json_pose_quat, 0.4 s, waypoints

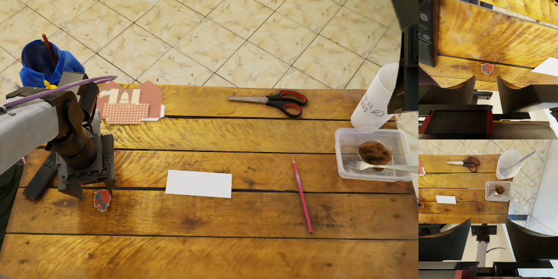R 274 -308 308, 47 1 -88, -1 -100 -1, 87. L 247 218 40, -1 -1 -100, 17 -98 0, 55. Camera 12 0 698, 47 -2 -88, -1 -100 1
{"right": {"position": [0.274, -0.308, 0.308], "rotation": [0.005, -0.970, 0.006, -0.242], "gripper": 0.087}, "left": {"position": [0.247, 0.218, 0.040], "rotation": [0.002, 0.996, 0.087, -0.006], "gripper": 0.055}}

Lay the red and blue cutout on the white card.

{"left": {"position": [0.247, 0.216, 0.037], "rotation": [0.003, 0.996, 0.085, -0.008], "gripper": 0.054}}
